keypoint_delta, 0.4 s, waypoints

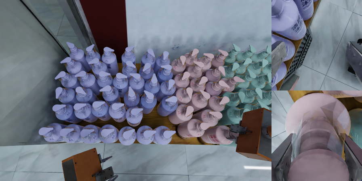R 413 551 21, 0 100 0, 45 0 89, 32. L -73 500 -89, 43 88 18, 38 0 -93, 53. Camera 750, 2 93 36, 100 -2 0

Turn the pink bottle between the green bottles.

R500504501533499506467499493 L499498502500500505503500496
